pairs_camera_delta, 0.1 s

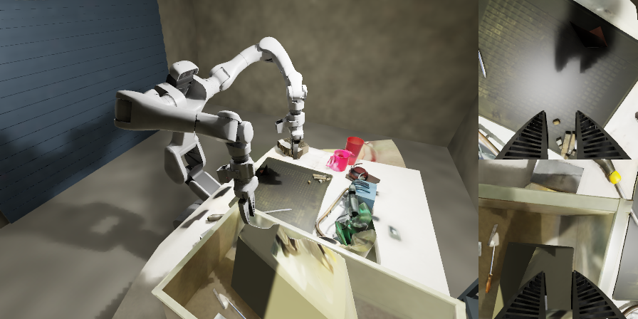R 37 213 904, 14 89 43, 44 -44 78, 37. L 290 -25 1287, 10 82 56, -1 -56 83, 41. Base. Camera 900, 0 -83 -56

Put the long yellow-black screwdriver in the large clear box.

R: position x=+23 y=-26 z=+40 rotation rx=-0.7 ry=-5.6 rz=-3.3 grip=+1 | L: position x=+0 y=+0 z=+0 rotation rx=+0.1 ry=+0.0 rz=+0.1 grip=+1 | base forward=+0 left=+0 turn_left=+0.0
